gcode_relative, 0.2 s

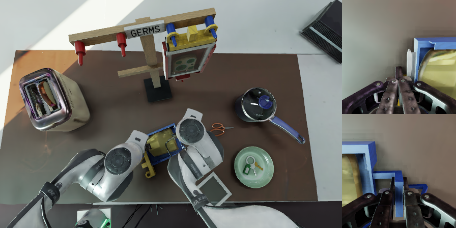R 490 -81 23, 1 -4 -100, 39 -92 5, 13. L 399 141 18, -2 1 -100, 37 -93 -2, 0. Camera 470 4 763, 15 -2 -99, 0 -100 2

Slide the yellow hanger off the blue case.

T1 G91 G1 X-0.2 Y0.9 Z1.8 A0.2 B-0.3 C0.0 S0.0
T2 G91 G1 X-18.2 Y-7.4 Z0.2 A0.1 B-0.1 C0.1 S0.0
